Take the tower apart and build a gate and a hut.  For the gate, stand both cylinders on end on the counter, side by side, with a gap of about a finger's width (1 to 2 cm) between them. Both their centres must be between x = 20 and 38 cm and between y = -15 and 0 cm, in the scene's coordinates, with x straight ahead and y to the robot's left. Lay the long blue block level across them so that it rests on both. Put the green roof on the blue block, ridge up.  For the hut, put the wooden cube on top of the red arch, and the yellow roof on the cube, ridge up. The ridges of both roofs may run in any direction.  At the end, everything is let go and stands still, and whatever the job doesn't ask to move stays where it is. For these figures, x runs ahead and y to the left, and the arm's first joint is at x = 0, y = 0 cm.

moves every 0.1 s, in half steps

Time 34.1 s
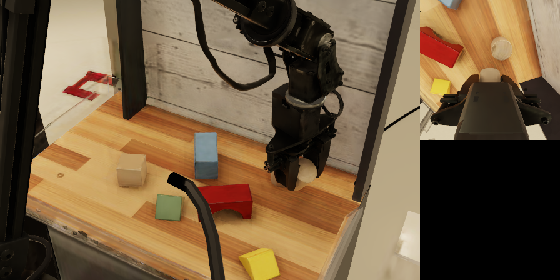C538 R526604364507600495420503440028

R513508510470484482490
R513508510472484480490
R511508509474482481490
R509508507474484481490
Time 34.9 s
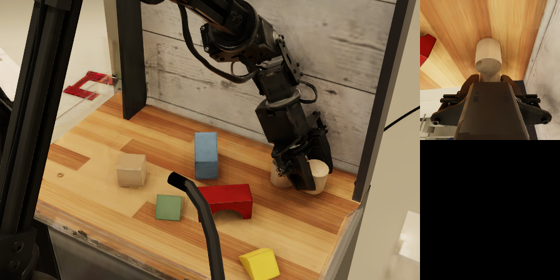C538 R532609368543585470439503421028

R498508498488490486490
R495512495493498495490
R501508494
R501510494
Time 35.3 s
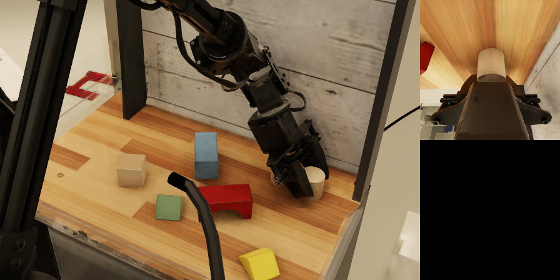C538 R531611368547582467442501419028

R501510494
R500508496
R499506494
R499506494
R499506494
R499506494
R499506494
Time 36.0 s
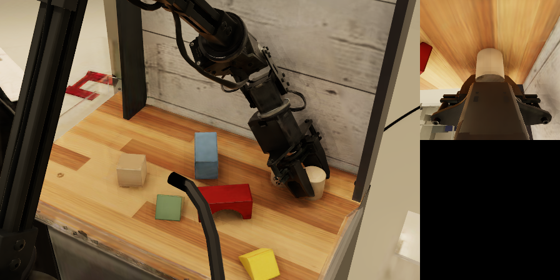C538 R531611368548582468442502419028

R499506494
R499506494
R499504496
R499504496
R499504496
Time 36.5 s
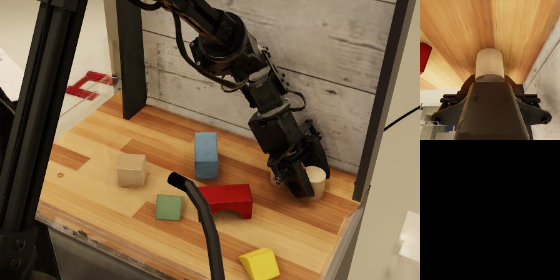C538 R531611368548581468441503419028

R500504498
R500502498
hold
R503504494
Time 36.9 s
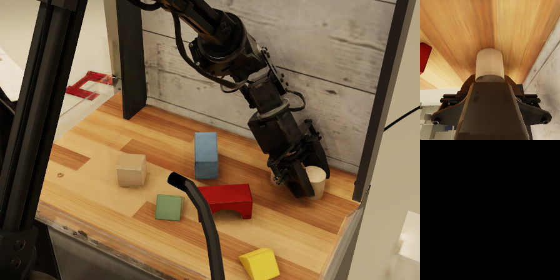C538 R531611368549581468442502419028

R507506491500502500490
R509506491
R505506493
R505506495
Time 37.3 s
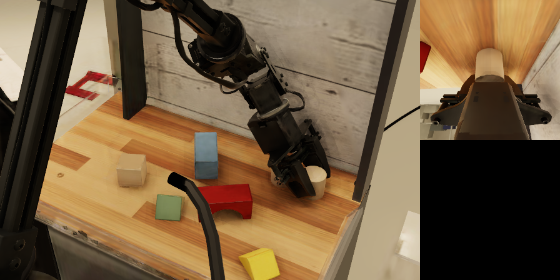C538 R532611368550581468443503418028

R503506494
R503506494
R505506493
R505506493
R503506494
R503506494
R505506493
R505506493
R503506494
R505504495
R505506493
R503506494
R503494492
R505482493
R505484493
R505488493
R505494491
R505500493
R505498493
R505496493
R505496493
R505496493
R505496493
R505496493
R503498494
R503498494
R502498496
R502498496
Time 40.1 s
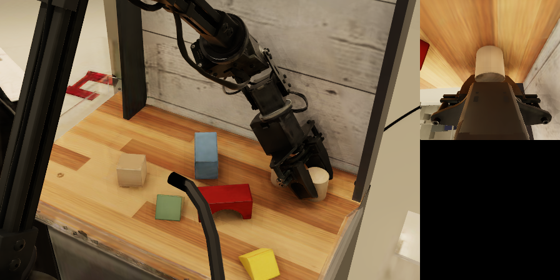C538 R532611367549581468442503419028

hold
hold
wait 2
R498500500500500500515
R498498502500500500515
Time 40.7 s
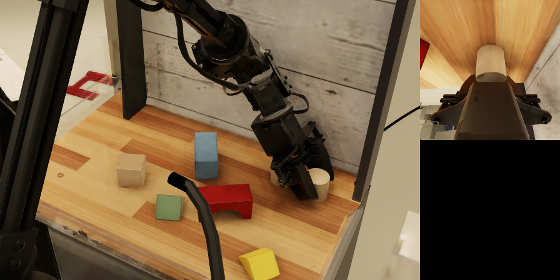C538 R532612366548581467441502419035

R500498500500500500513
R503494508
R501494508
R501494508
R501496508
R501474506502502500509
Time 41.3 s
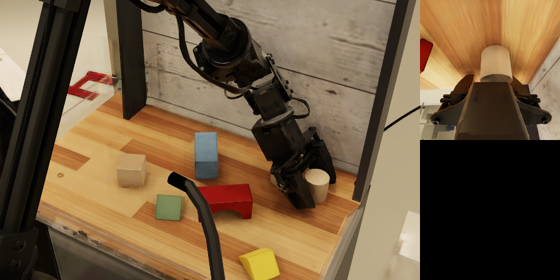C538 R532612365547581466441501419044

R505450507504506500509
R490448499507518507505
R480444498515526512500
R461456493514530514500
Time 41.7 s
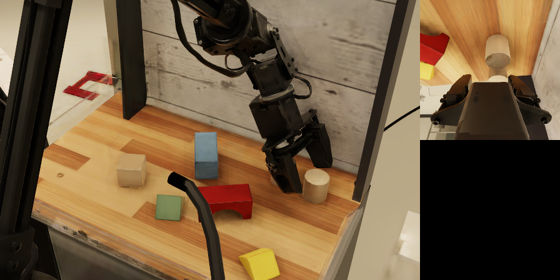C538 R528605365536587465431500428050

R447464491514532514500
R436472498517530512500
R433476502517532512500
R430484512517530512500
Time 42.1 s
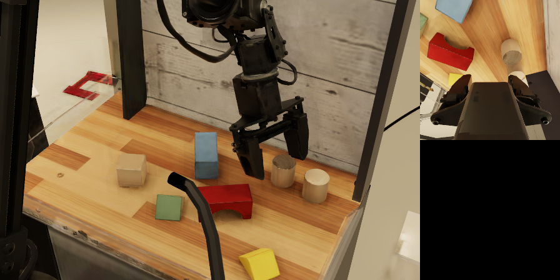C538 R518600365520593470415501447050

R433488518517530510500
R438496529519528510500
R443500539521528509500
R454506547521528507500
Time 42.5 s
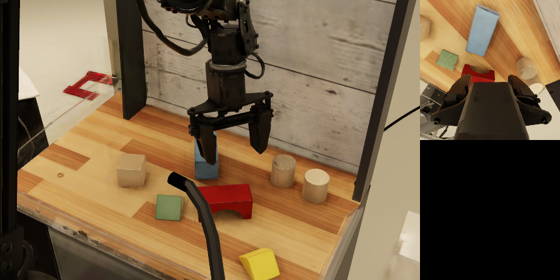C538 R506600371507598479405500468050

R464510548520524504500
R475508537514516504500
R482510530512514503500
R486510529512516501500
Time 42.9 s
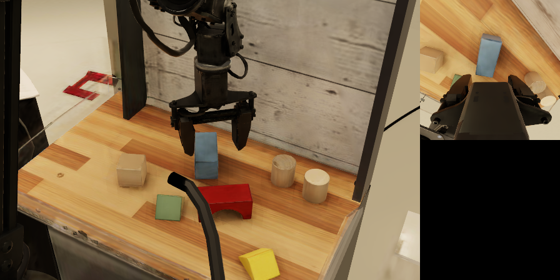C538 R502603376502599487402500482050

R487508527512516501500
R487506525510512501500
R492502519506506501500
R494506513508508501500
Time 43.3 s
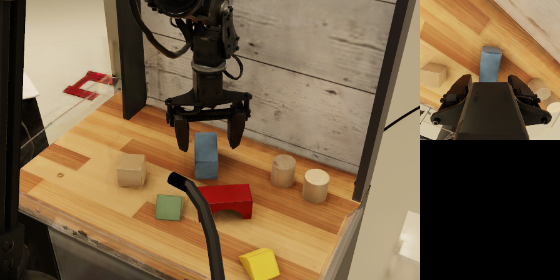C538 R500604380501600493401500489050

R495508511510514501500
R495510507510516501500
R497512508510516501500
R498510504506512501500
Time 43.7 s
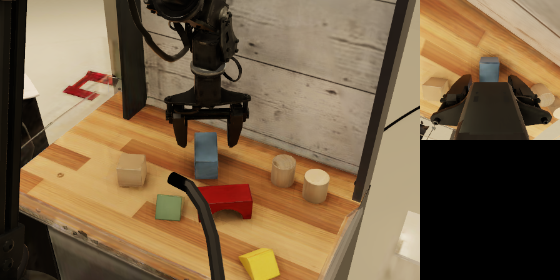C538 R500606382500600500400500499050

R498504500
hold
hold
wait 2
R500508502
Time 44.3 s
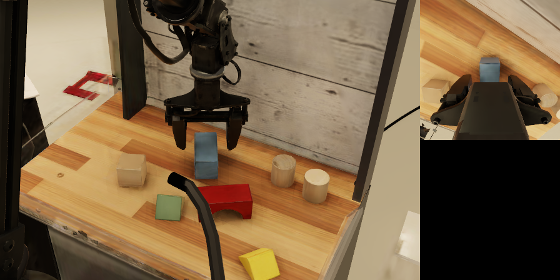C538 R500607382500600501400500500050

R500518500
R498522498
R498516498
R500514498
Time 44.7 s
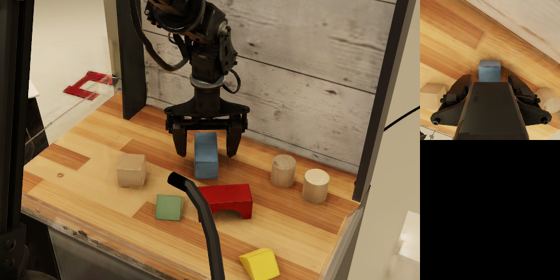C538 R500610382500600501400500500050

R500514500
R498516500
R498518500
R498512498
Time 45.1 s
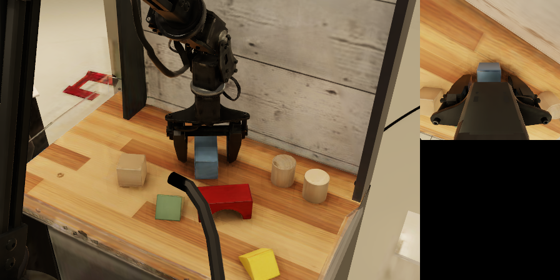C538 R500612382500600501400500501050

R498506498498500502460
R500502500500500500460
R500502500500500500463
R500502500500500500472
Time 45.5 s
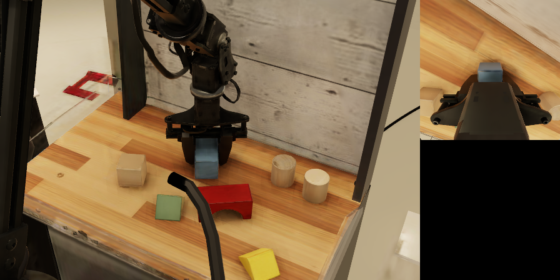C538 R500613382500600501400500501028

R500502500500500500472
R500502500500500500472
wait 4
R504476502500490500490
R507452505502480498490
R521446496502470498490
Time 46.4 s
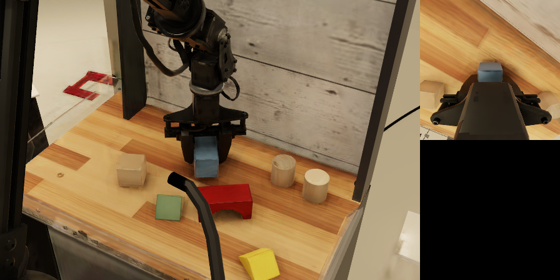C538 R500610382499600500400500491028

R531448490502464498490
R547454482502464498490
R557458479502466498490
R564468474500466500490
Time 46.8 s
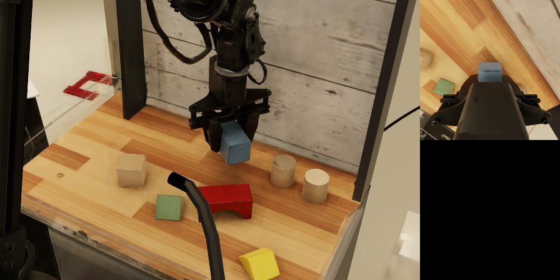C538 R508603379500600501407500463029

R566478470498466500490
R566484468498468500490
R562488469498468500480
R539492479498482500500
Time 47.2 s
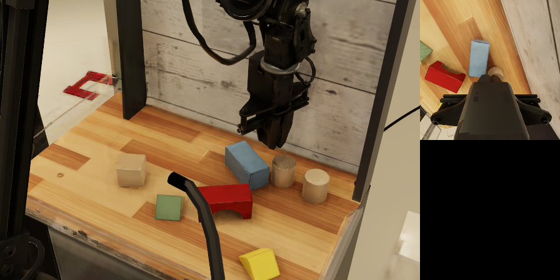C538 R519600375500600502418501443000

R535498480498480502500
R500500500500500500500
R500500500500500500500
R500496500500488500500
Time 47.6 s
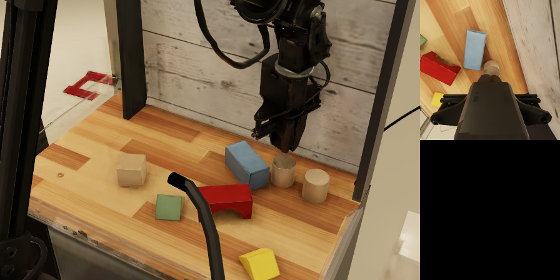C538 R522600373500600502421501439000

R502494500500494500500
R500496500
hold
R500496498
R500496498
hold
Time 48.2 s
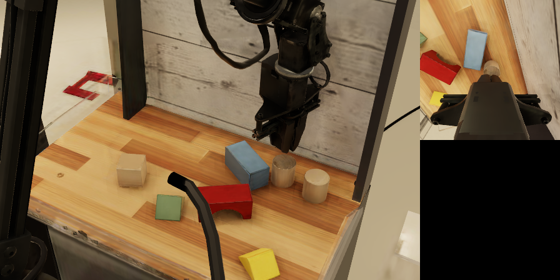C538 R522600373500600502422501438000

hold
hold
R481502510500504500540
R464506518502510498540
R470506516502506498540
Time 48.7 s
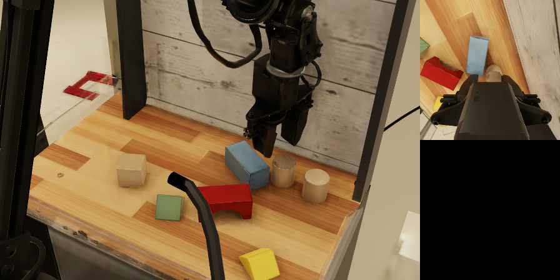C538 R520601374500600502420501440030

R472508515500506500520
R476512513500514500507
R474514513498512500500
R476514511498508500500
